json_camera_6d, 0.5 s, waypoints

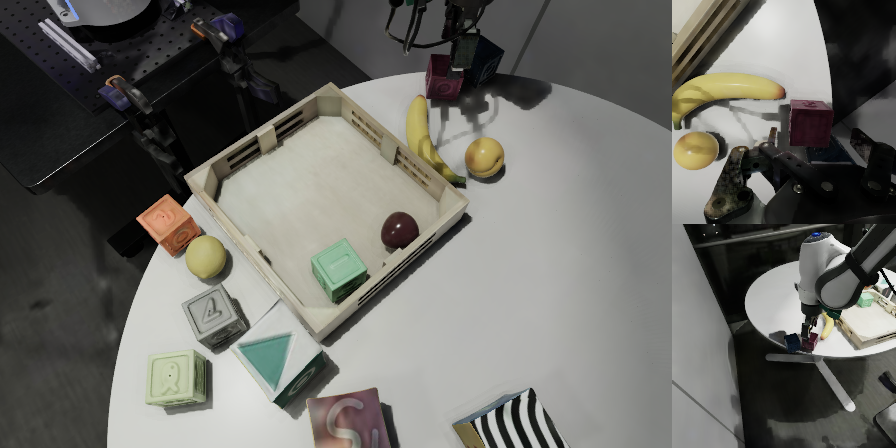R 186 -271 704, 0 46 89, 4 -89 46, 87. Camera 571, 0 -46 -89
{"arm": {"position": [0.186, -0.271, 0.704], "rotation": [-0.999, -0.035, 0.012, 0.036, -0.888, 0.457], "gripper": 0.087}}

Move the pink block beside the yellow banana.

{"arm": {"position": [0.186, -0.254, 0.737], "rotation": [-0.998, -0.062, 0.031, 0.069, -0.887, 0.457], "gripper": 0.087}}
